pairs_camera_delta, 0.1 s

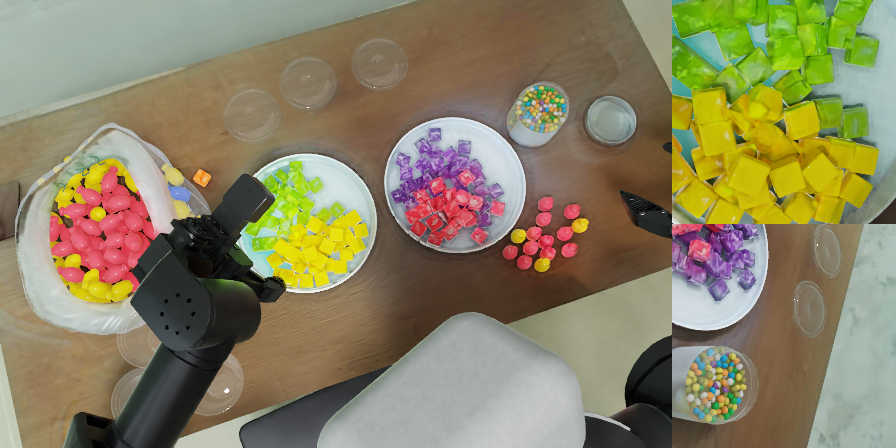R 416 -78 945, -58 -43 69, 72 -67 18, 92. L -114 54 1051, 34 5 94, 68 68 -28, 92. Camera 1105, 0 -23 -97

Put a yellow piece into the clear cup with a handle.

L: position x=-1 y=+0 z=+1 rotation rx=+0.0 ry=-0.2 rz=-0.9 grip=-40
